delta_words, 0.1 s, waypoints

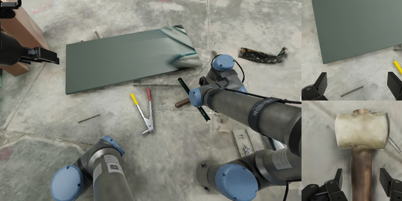R 343 730 385, 13 99 6, 43 0 -90, 58. L -351 343 298, -1 88 47, 100 1 1, 88. Camera 754, 0 91 41, 100 0 0

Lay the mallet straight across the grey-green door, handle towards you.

R away 1 tipaway 0 close 42
